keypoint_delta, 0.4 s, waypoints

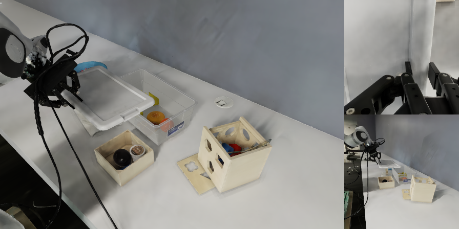R -303 480 633, 31 90 30, -65 43 -63, 28. Camera 661, 0 64 76, 100 1 0

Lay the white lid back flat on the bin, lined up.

R631495564490508485526485522
